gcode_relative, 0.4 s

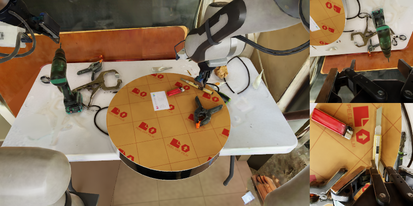R 527 -142 97, 0 0 -100, 86 -52 0, 14. L 354 361 396, 50 0 -87, -2 100 -1, 88. Camera -116 -4 694, 66 7 -75, 10 -100 -1

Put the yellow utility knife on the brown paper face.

T1 G91 G1 X-0.2 Y-0.1 Z0.0 A0.1 B0.0 C-0.1 S3.4
